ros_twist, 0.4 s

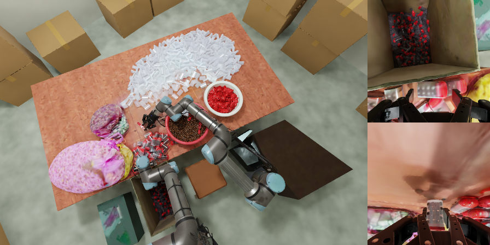R 899 101 33, 3 82 -57, -100 3 -1, 36. L 651 291 40, 8 19 -98, 38 90 21, 78. Camera 419 96 1349, 22 -19 -96, -66 -75 0

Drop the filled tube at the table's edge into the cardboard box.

right_twist: {linear: {x: 0.000, y: 0.000, z: 0.000}, angular: {x: 0.00, y: 0.00, z: 0.00}}
right_gripper: {position: 0.012}
left_twist: {linear: {x: 0.000, y: 0.003, z: -0.012}, angular: {x: 0.00, y: -0.01, z: 0.01}}
left_gripper: {position: 0.078}
